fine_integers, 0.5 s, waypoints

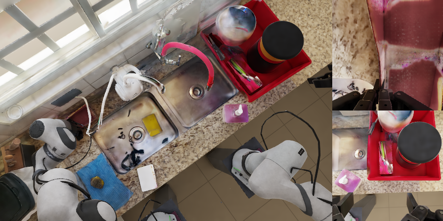R 208 -576 463, 32 -1 -95, -5 -100 -1, 88. L 649 338 43, 0 -12 -99, 100 0 0, 3. Camera 318 16 1214, 13 -9 -99, -58 -82 0
20843,-57601,46314,-30972,866,-5119,8796,64926,33839,4271,21558,21573,-1258,342

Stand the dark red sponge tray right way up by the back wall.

20120,-59005,46214,-31193,1293,-4161,8819,64908,33885,4384,21599,21600,-1338,0
